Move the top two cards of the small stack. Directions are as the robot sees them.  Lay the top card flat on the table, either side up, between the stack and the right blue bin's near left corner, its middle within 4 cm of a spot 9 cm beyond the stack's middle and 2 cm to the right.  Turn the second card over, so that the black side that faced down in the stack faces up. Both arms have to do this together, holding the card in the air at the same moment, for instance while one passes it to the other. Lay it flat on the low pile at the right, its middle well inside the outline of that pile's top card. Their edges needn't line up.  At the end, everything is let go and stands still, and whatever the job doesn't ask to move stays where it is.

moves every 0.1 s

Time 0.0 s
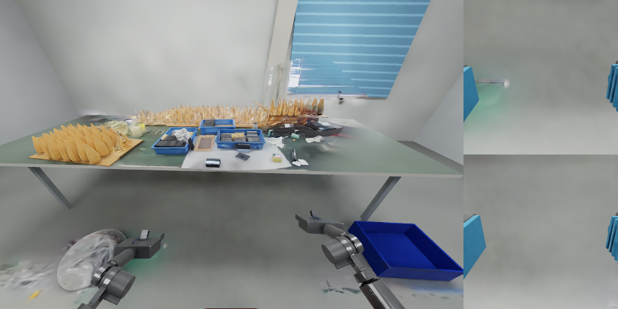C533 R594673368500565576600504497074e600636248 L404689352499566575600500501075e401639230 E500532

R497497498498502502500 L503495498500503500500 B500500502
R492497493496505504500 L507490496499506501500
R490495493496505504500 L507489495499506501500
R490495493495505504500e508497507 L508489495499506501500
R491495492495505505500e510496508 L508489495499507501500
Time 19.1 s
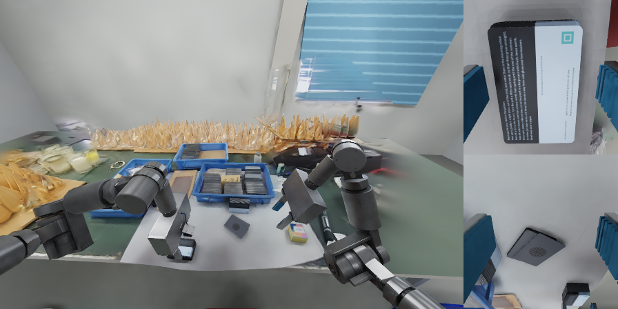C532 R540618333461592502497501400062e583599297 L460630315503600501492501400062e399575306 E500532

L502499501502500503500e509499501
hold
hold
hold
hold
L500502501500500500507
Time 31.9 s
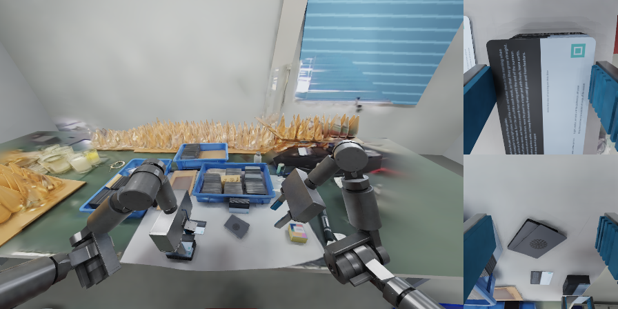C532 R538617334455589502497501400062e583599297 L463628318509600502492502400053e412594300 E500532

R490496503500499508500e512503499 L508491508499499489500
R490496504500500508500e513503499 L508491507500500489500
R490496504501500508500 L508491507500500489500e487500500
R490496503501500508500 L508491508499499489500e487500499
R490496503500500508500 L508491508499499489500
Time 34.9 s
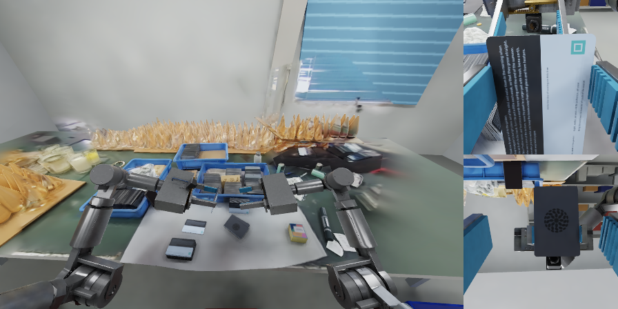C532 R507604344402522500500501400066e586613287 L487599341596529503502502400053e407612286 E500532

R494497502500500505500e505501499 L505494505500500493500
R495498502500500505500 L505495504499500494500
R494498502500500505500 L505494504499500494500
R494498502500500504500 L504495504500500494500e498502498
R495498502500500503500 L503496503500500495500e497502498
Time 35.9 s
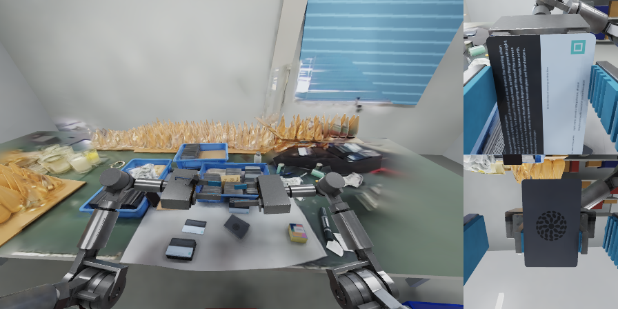C532 R502602346400508499501501400071e586614286 L491594344599511503503501400053e410613285 E500532

R497499501500500503500 L502497502500500496500
R498499501 L502498502e494500500
R498499501 L502498502500500498500e494500501
R497499501501500502500 L502498501500500498500
R497499501e505499501 L502497502500500497500
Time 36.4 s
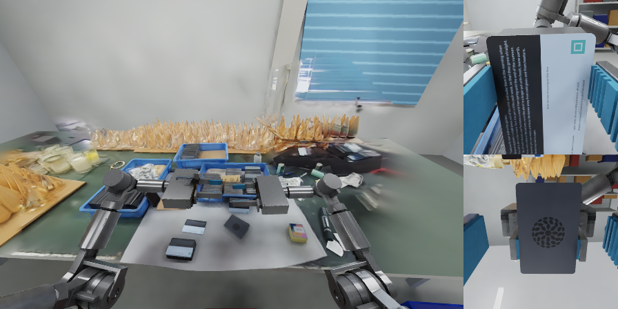C532 R501602346400505499501501400071e585614286 L492593345600506503503501400053e410613285 E500532

R497498501500500503500e506499501 L502497502500500496500
R498499502 L502497502500500496500
R497499501500500502500 L503497502500500497500
R497499501500500502500 L502498502499500498500
R499499500 Le495500500
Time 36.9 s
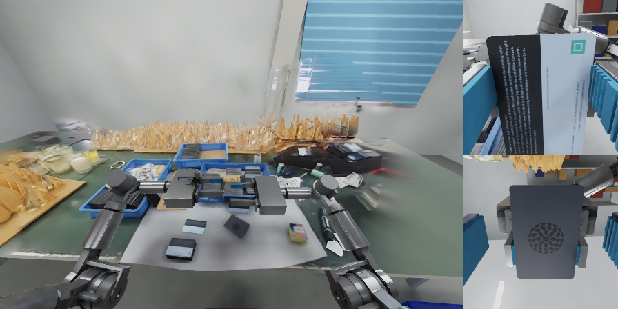C532 R500601347400501499501501400071e586614286 L493592346600500503503500400053e411613285 E500532

Le494501500
hold
hold
hold
R497500500
R494499500
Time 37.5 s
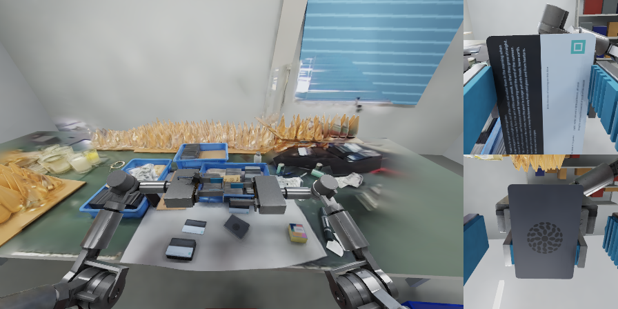C532 R499601347400500499501501400071e586613286 L493592347600500503503499400053e410613285 E500532

R493499500
R493500500
R494500500
R495499500
R496499500e505498502
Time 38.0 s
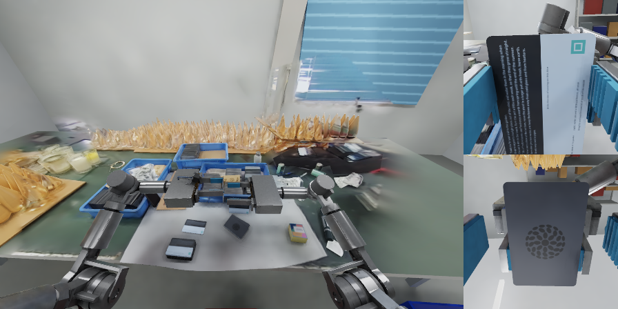C532 R496600346400500499501501400071e584613286 L493592347600500503503499400053e410613285 E500532

R497500500e506498502
R497501501
R496500500
R496500500
R496500500
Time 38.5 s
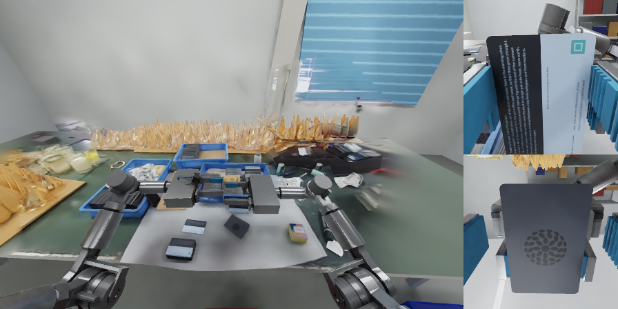C532 R494600347400500499501501400071e585613286 L493592347600500503503500400053e410613285 E500532

R496500500
R496500500
R495500500e504497503
R495500500e505497503
R498500501
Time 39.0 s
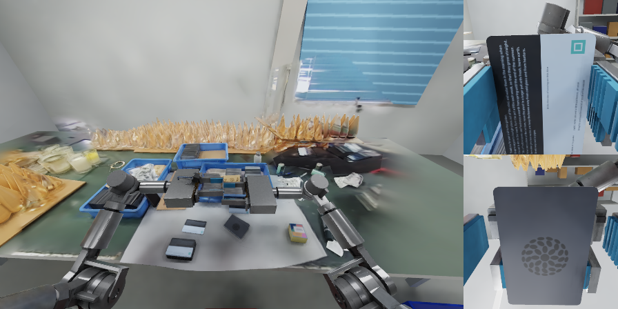C532 R492600346400500499501501400071e585612287 L493592347600500503503500400053e410613285 E500532

R499500500499500500474
R500500500499500500474
R500500500500500500491
R500500500500500500493
R500500500500500500493
R500500500500500500493
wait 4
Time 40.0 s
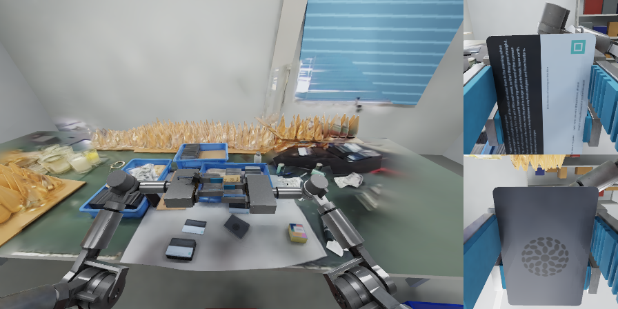C532 R491600346400500499501500400053e585612287 L493592347600500503503500400053e410613285 E500532

L500499500501500500519
L500500500500500500519
L500500500500499500507
hold
hold
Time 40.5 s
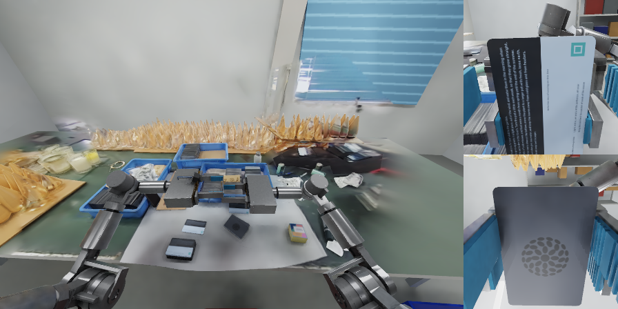C532 R491600346400500499501500400053e586612287 L493592347600500504504500400071e409614284 E500532

hold
R506500500 L494500500
R511500500 L489500500
R510504499499501495490 L486500500
R508509497497502489490 L486500500
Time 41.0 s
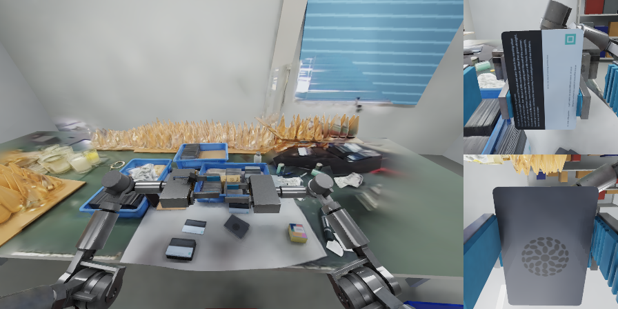C532 R495601346400505500500499400053e588612287 L488592347600500504504500400071e407614284 E500532

R506512496497503485490 L486500500
R505514497497504483490 L486500499
R505514496498504483490 L486500500
R505514496498504483490 L486500500
R505513496497504483490 L486500500
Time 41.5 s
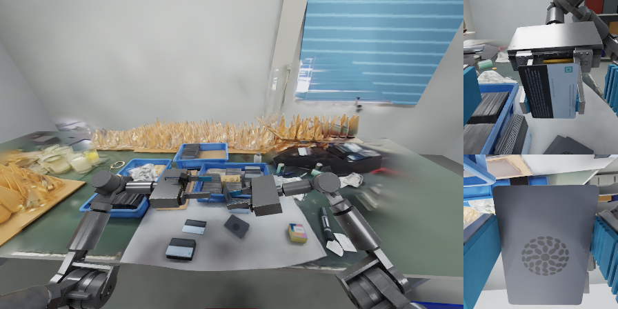C532 R497608344407535506491493401053e593610289 L481592346600500504504500400071e403614284 E500532

R505513496497504483490 L486500500
R505513496497504483490 L486500500
R505512496497503483490 L486500500
R505512496498503483490 L492500500
R505512496498504483490
